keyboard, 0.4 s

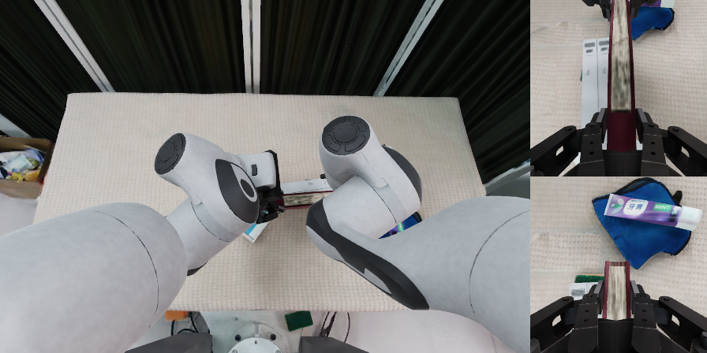R 218 728 245, 28 96 4, 11 1 -99, 27. L 43 715 228, 54 84 5, 9 0 -100, 31. Camera 848, 2 93 37, 100 -2 0

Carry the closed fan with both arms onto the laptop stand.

R> f26 w15 x27 L> f26 w13 q1 x31
